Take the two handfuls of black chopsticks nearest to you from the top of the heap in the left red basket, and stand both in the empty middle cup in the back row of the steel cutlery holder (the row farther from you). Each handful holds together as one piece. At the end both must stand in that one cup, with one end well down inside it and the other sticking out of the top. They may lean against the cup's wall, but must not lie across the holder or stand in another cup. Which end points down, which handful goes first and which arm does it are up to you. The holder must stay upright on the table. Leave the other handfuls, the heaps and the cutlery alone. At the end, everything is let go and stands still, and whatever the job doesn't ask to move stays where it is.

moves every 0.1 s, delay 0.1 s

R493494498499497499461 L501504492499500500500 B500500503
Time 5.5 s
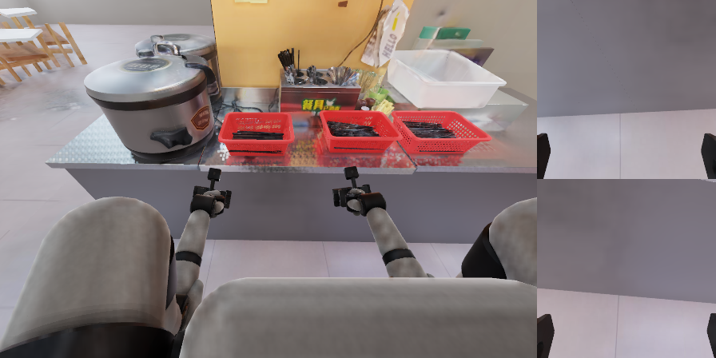C545 R581658384510567573598482503090e573604267 L446659383489567573598519497089e455605267

R484489495498495499461 L504509484497500499500
R472480491496490499476 L505517470495499499500
R466477488494487498500 L506522462493499498500
R458471485494484498500 L509528451491499497500
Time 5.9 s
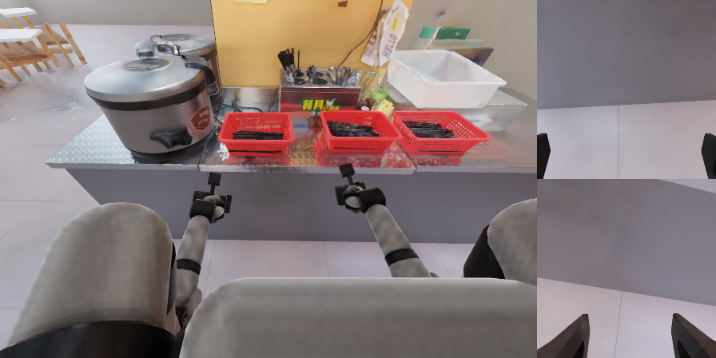C545 R576654382506569572598481510048e575604266 L447661378489569572598519497089e455606263

R453466483493483497500 L509531445491499498500e508510462
R450461483493482496500 L510533442490499498500e511509460
R450458485494481496500 L510534441489498497500
R451460484494481497500 L511530444491498497500
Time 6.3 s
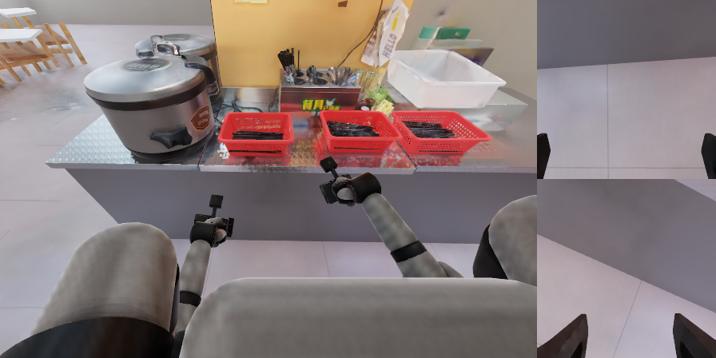C545 R554640373492578562590479538050e582599267 L451674355490579561599515496089e457610247

R451462483493482497500 L509529444491499498500
R450463483493482496500 L507530442490499498500
R448461484494482496500 L508530441490498498500
R448461483494482496500 L508529443490498498500
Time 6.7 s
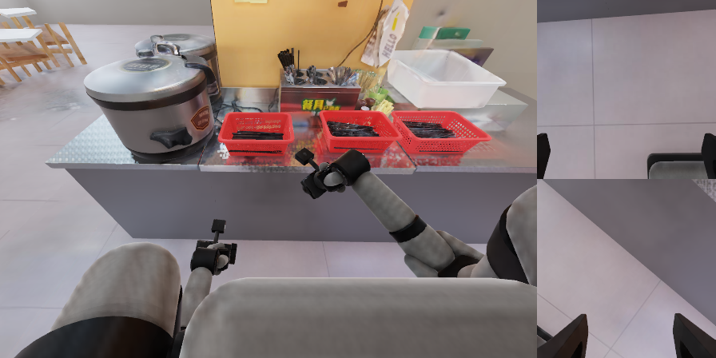C545 R534626365481585550575480563050e586590278 L455685333492586550599511495089e460610233

R447461482494482497500 L509530442490498498500
R444462482494482498500 L508529443491498498500e512496471
R445463482494483497500 L508529443491498498500e512495472
R448464484496483495500 L510528444491498497500
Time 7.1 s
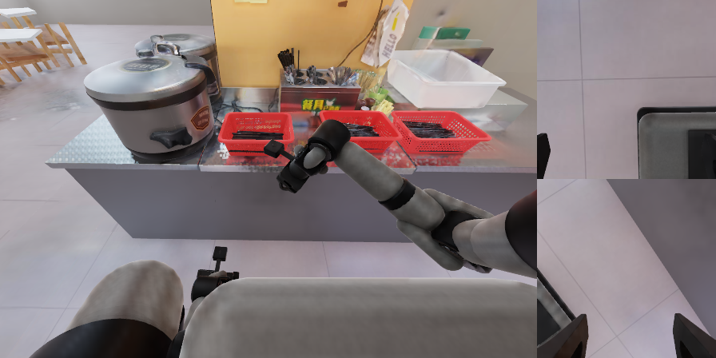C545 R512613356473590534556486582050e582576293 L457696310493592538600509496089e462609221

R446463483496482496500 L512528445491499497500
R444465481495482496500 L510529443490499497500
R443466478494482496500 L510530441490499497500
R441466477494482497500 L510529442491499497500
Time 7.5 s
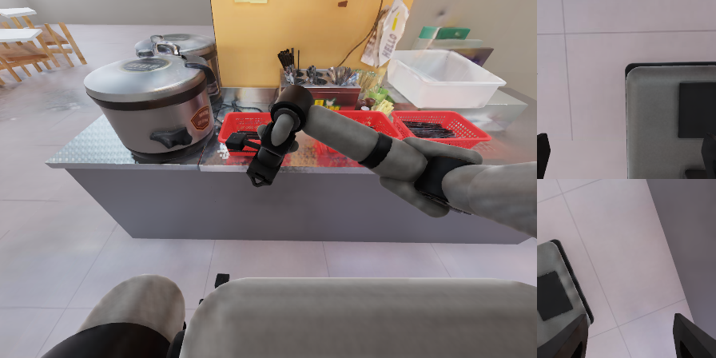C545 R491601349473594519534491594050e571556305 L461707289496596526600505497089e465607213

R440467476495482497500 L510529442490498497500
R447472478496484497500e456435503 L508525449491498498500
R454475480497486498500e459440496 L507521457493499498500
R469481487498491498500 L507514471496499498500
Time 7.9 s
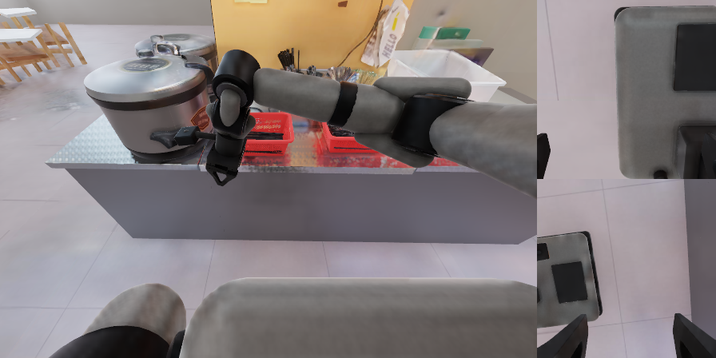C545 R470590340473596504511499599050e555535310 L464718267498599513600502498089e467605208

R477487491499493498500 L506510479497499498500
R488496494499496499500 L504506490e496499501
R496499498 L502502496e495500501
R498499499e498494498
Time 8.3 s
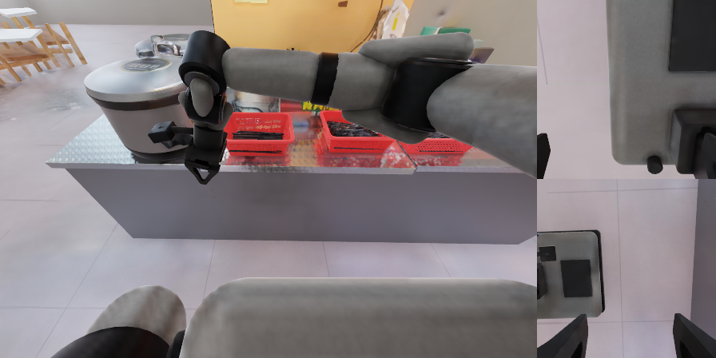C545 R463586336475597500504501600050e547525309 L466722260500600510600500499089e467604207

R498499499e497494498
hold
hold
hold
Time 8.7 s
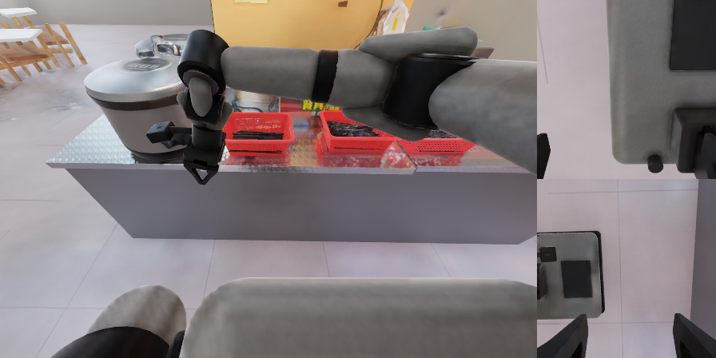C545 R462586336474597500503501600050e547524308 L465722260500600510600500499089e467604207

hold
B505500500
B510500500
B515500500
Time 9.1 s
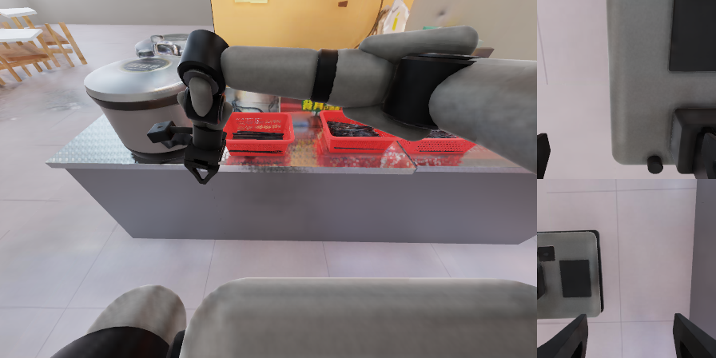C545 R462586336475597500503501600050e547524308 L466722260500600510600500499089e466604208

B518500501
B519499500
B520499500
B520499500
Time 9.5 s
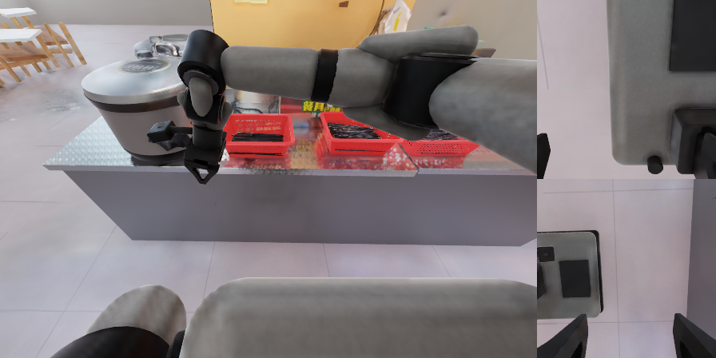C545 R462586337475597500503500600050e547524308 L466722260500600510600500499089e466604207

B520499500
B520499500
B519499500
B519499500
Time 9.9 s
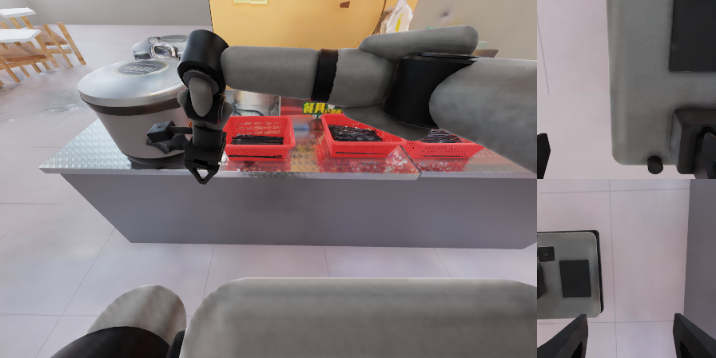C545 R462586337475597500503501600050e547524308 L466722260500600510600500499089e466604207

B519499500
B519499500
B520499500
B520499500
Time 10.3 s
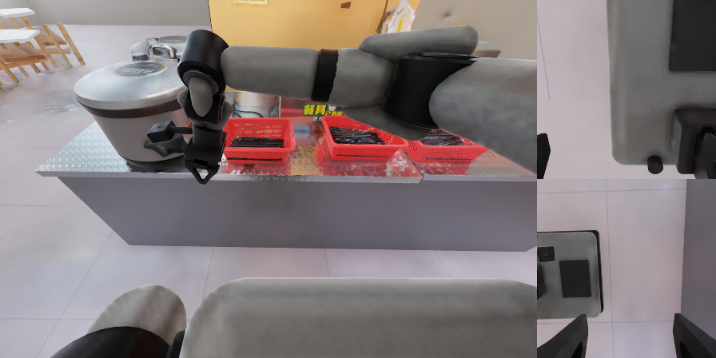C545 R462586337475597500503501600050e547524308 L466722260500600510600500499089e466604207

B520499501
B520499501
B520499500
B519499500
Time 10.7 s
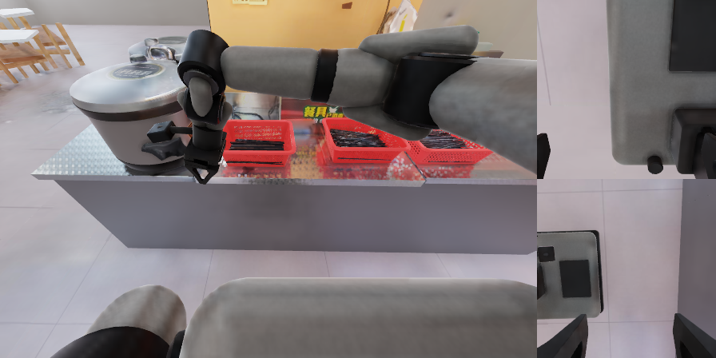C545 R462586337475597500503501600050e547524308 L466722260500600510600500499089e466604207

B519499500
B519499500
B519499500
B520499500
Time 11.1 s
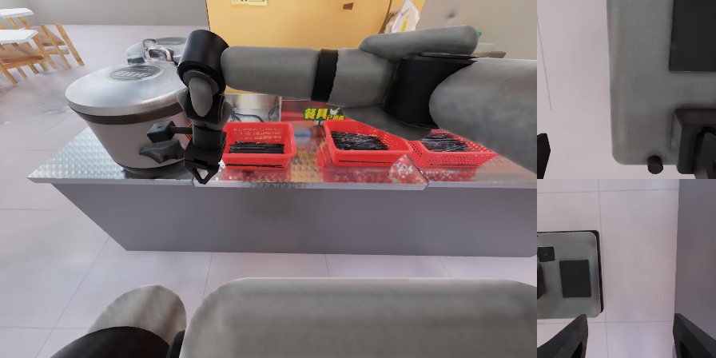C545 R462586337475597500503501600050e547524308 L466722260500600510600500499089e466604207

B520498500
B520498501
B520498500
B520499500
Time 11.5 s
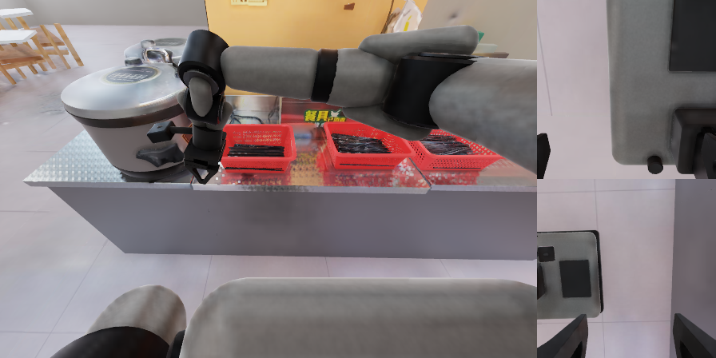C545 R462586336475597500503501600050e547524308 L466722260500600510600500499089e466604207

B519499500
B519499500
B519499500
B520499501
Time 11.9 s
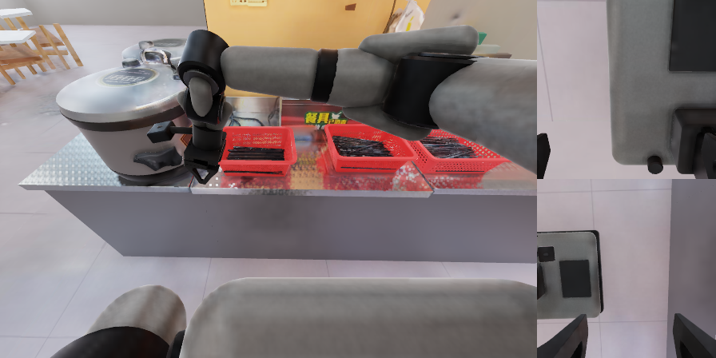C545 R462586336475597500503501600050e547524308 L466722260500600510600500499089e466604207

B520499501
B520499500
B520499500
B519499500
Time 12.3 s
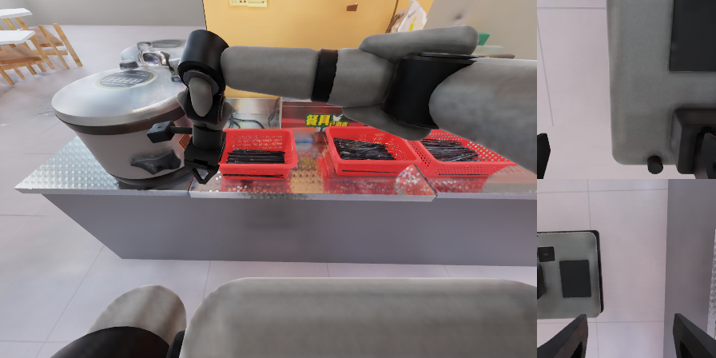C545 R462586336475597500503501600050e547524308 L466722260500600510600500499089e466604207

B519499500
B519499500
B520499500
B520499500
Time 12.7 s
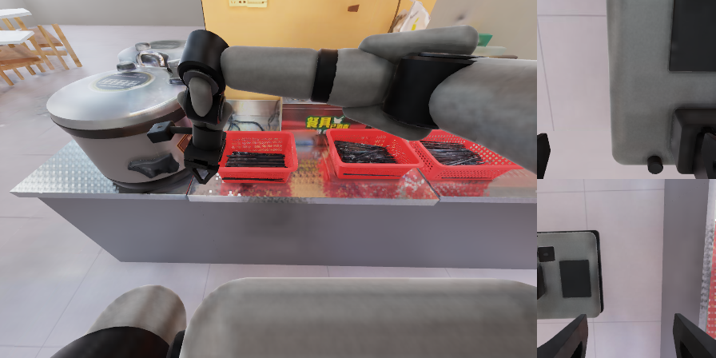C545 R462586336475597500503501600050e547524308 L466722260500600510600500499089e466604207

B520499501
B520499501
B519498500
B519498500
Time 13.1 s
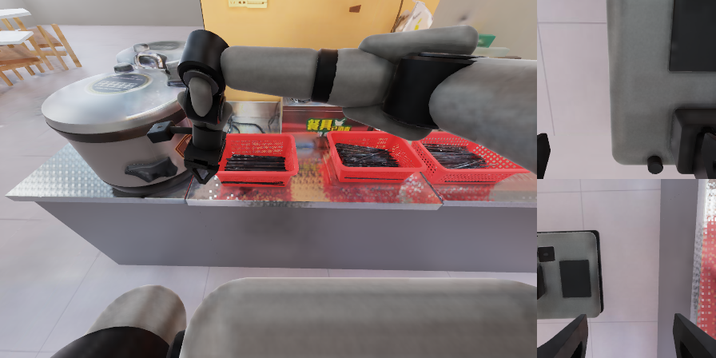C545 R462586336475597500503501600050e547524308 L466722260500600510600500499089e466604207

B519498500
B520499500
B520499500
B520499500
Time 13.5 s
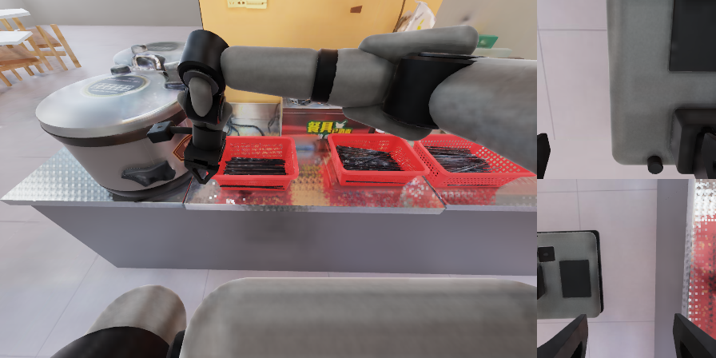C545 R462586336475597500503501600050e547524308 L466722260500600510600500499089e466604207

B520499501
B520499500
B519499500
B519499500
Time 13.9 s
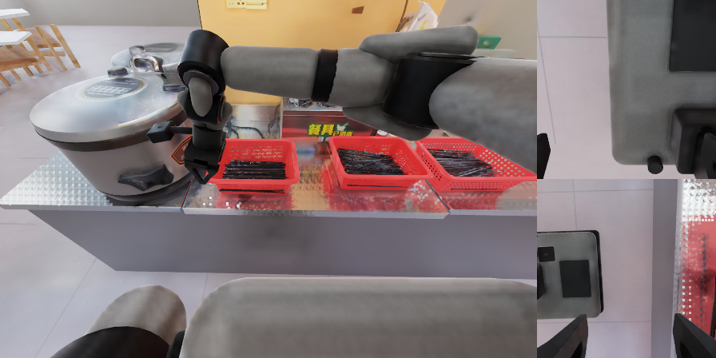C545 R462586336475597500503501600050e547524308 L466722260500600510600500499089e466604207

B519499501
B520499500
B520499500
B520499500
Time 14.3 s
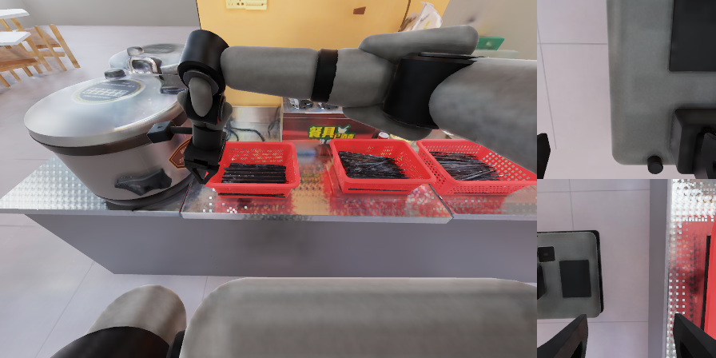C545 R462586336475597500503501600050e547524308 L466722260500600510600500499089e466604207

B520499501
B519499501
B519499500
B519499500
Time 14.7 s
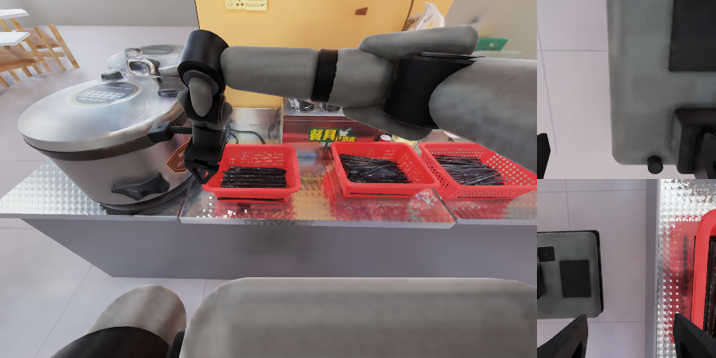C545 R462586336475597500503501600050e547524308 L466722260500600510600500499089e466604207

B520499500
B520498500
B520498501
B520498501
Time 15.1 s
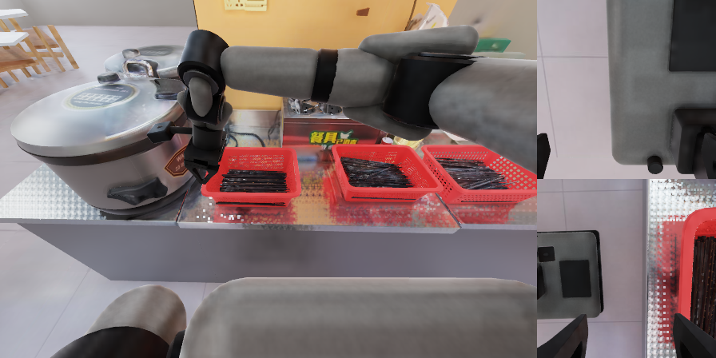C545 R462586336475597500503501600050e547524308 L466722260500600510600500499089e466604207

B519499500
B519499500
B519499500
B520499500
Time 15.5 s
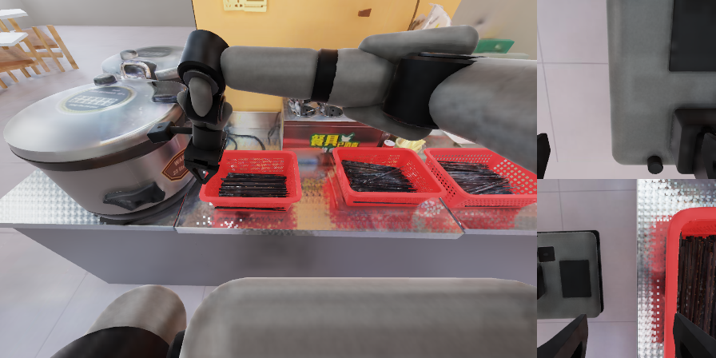C545 R462586336475597500503501600050e547524308 L466722260500600510600500499089e466604207

B520499500
B520499500
B520499500
B519499501
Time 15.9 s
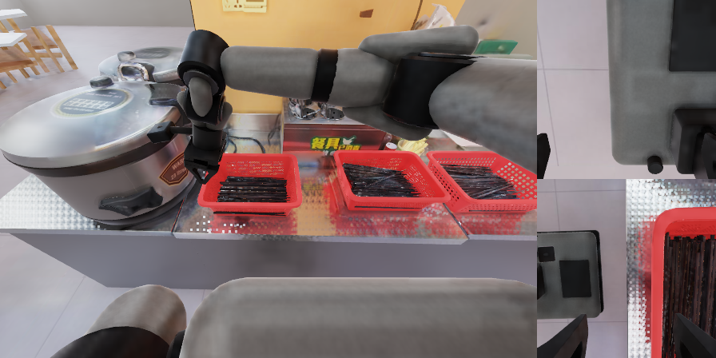C545 R462586336475597500503501600050e547524308 L466722260500600510600500499089e466604207

B519499501
B519499500
B520499500
B520499500
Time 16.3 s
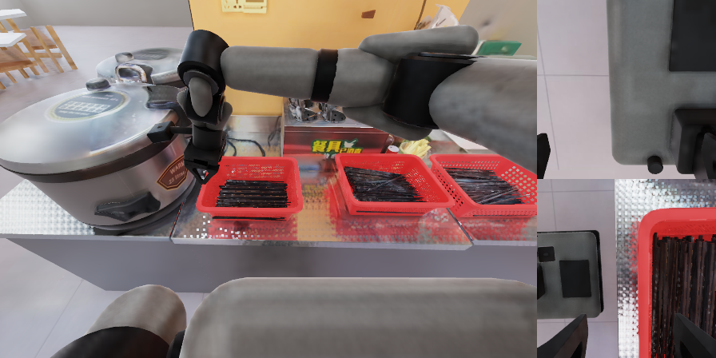C545 R462586336475597500503501600050e547524308 L466722260500600510600500499089e466604207

B520499500
B520499500
B519499501
B519498501
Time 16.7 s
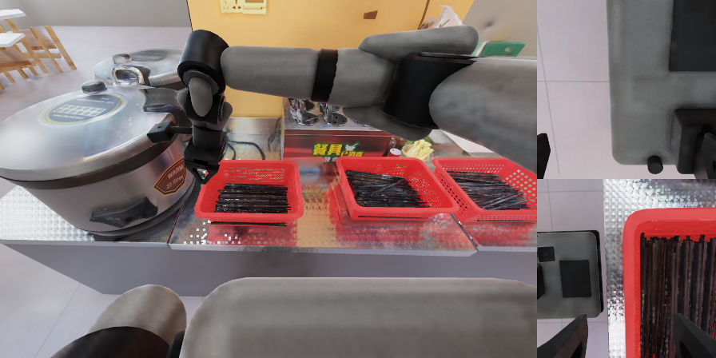C545 R462586336475597500503501600050e547524308 L466722260500600510600500499089e466604207

B519498500
B520498500
B520499500
B520499500
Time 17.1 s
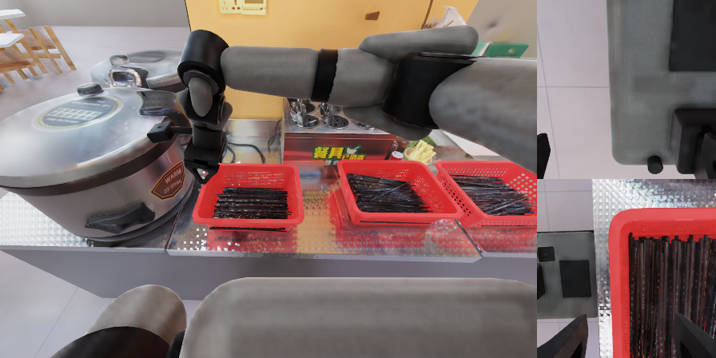C545 R462586336475597500503501600050e547524308 L466722260500600510600500499089e466604207

B520499500
B520499500
B519499500
B519499501
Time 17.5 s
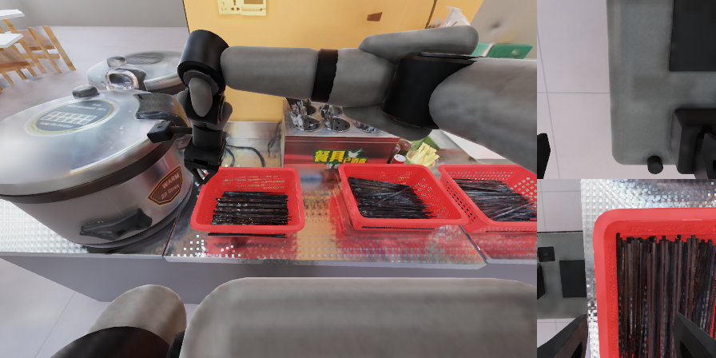C545 R462586336475597500503501600050e547524308 L466722260500600510600500499089e466604207

B519499501
B519499500
B520499500
B520499500
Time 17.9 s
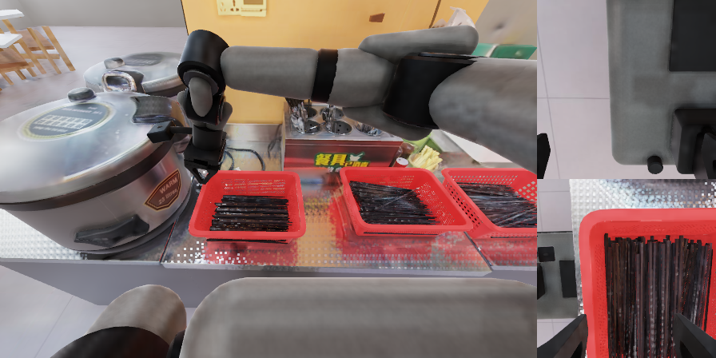C545 R462586336475597500503501600050e547524308 L466722260500600510600500499089e466604207

B520499500
B520499500
B520499500
B519499501
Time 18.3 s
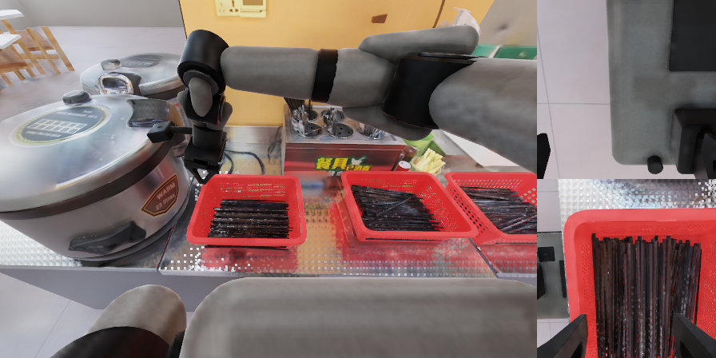C545 R462586336475597500503501600050e547524308 L466722260500600510600500499089e466604207

B519498501
B514499500
B510499500
B505499500
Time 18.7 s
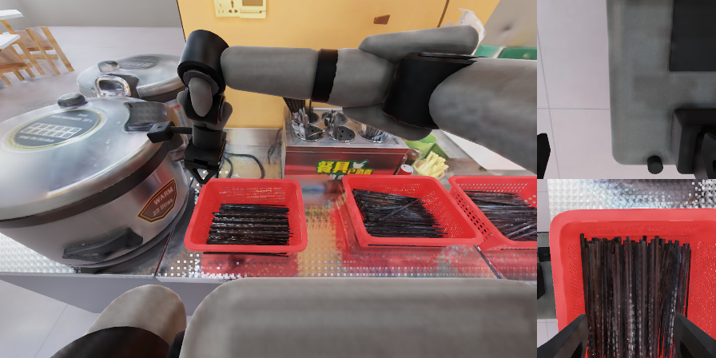C545 R462586336475597500503501600050e547524308 L466722260500600510600500499089e466604207

hold
hold
hold
R500508499500500498500
R500516498500500497500
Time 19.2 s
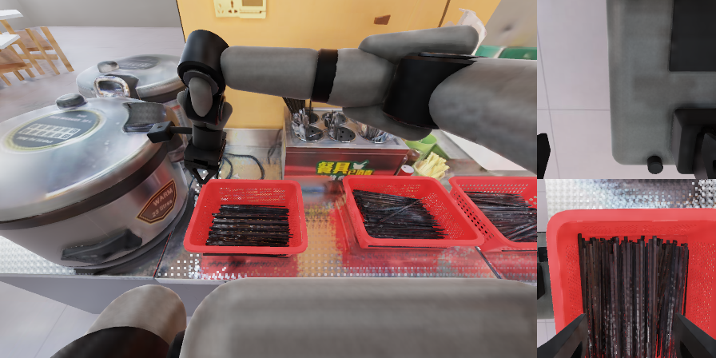C545 R462586336475597500503501600050e546524308 L466722260500600510600500499089e466604207

R499529495500499494500
R499538495500500493500e481507498
R498549492499500492500e476513497
R497552492499499491500
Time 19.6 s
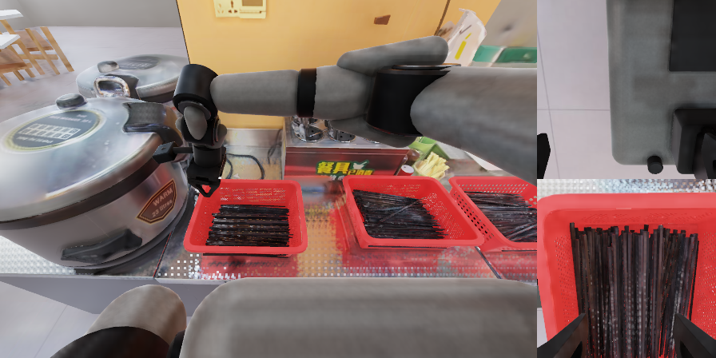C545 R463599335485599501503500600050e540527307 L466722260500600510600500499089e466604207

R495555491499498492500
R494556489499499493500
R494551490498499495500
R494545491498499497500
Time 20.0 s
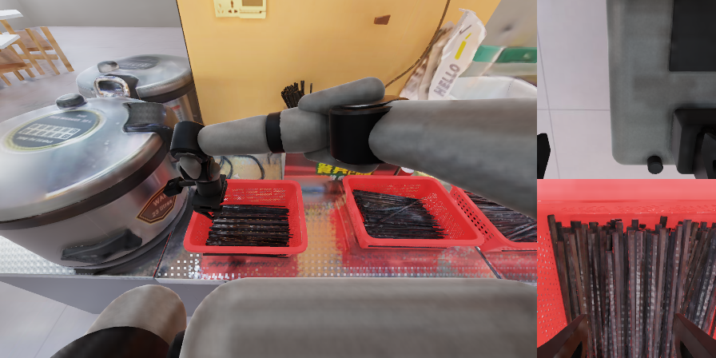C545 R463622333497600501503499600050e530536305 L466722260500600510600500499089e466604207

R495535493
R496529493499500499500
R497521495
R497515496
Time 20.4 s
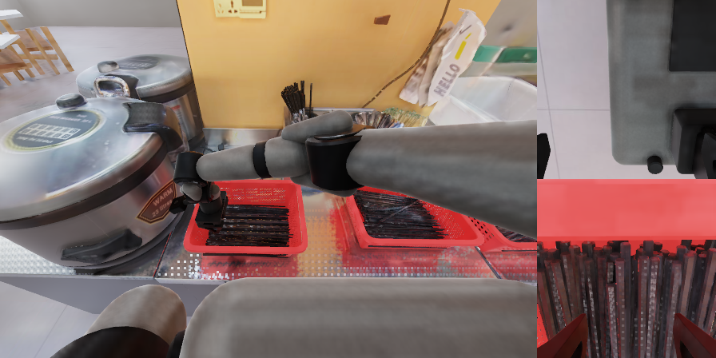C545 R463635332500600500503500600050e524543303 L466722260500600510600500499089e466604207

R498507498
R499503499
hold
hold
